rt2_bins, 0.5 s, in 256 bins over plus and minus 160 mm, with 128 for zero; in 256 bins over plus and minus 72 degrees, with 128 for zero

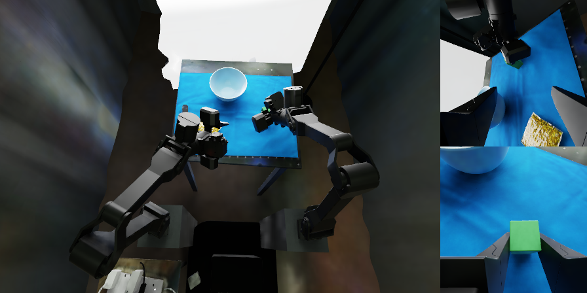R 428 -123 48, 57 34 -75, 51 -86 0, 25. L 279 40 164, 52 -69 -50, -70 0 -72, 59. Camera -47 57 878, 37 0 -93, 3 -100 1

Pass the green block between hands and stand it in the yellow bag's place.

0 128 128 134 128 128 128 255 128 128 128 128 128 128 80
